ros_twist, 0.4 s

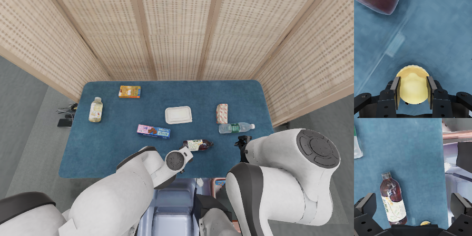R 331 -247 314, 2 0 -100, -100 1 -2, 85. L 284 3 30, 0 0 -100, -74 -68 0, 30. Camera 266 -6 876, 34 4 -94, 12 -99 0

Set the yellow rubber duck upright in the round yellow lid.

right_twist: {linear: {x: 0.000, y: 0.000, z: 0.000}, angular: {x: 0.00, y: 0.00, z: 0.00}}
right_gripper: {position: 0.085}
left_twist: {linear: {x: 0.000, y: -0.002, z: 0.000}, angular: {x: 0.00, y: 0.00, z: 0.00}}
left_gripper: {position: 0.047}
